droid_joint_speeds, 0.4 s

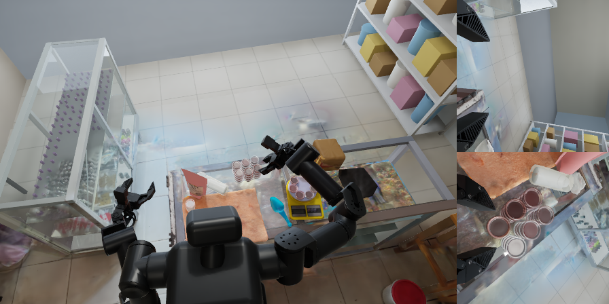R joints -58 -60 54 -102 -33 55 50, 521 -245 119, 24 43 -87, 87 -49 0, 60. L joints 13 7 27 -128 5 35 -39, 480 337 138, 93 -26 -27, -27 -96 0, 103. Camera -176 -46 1328, 55 -2 -84, -6 -100 -1

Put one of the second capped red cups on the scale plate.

[-0.13, 0.14, 0.16, 0.16, 0.18, -0.18, 0.23, 0.44, 0.00, 0.00, 0.00, 0.00, 0.00, 0.00, 0.00, 0.00]
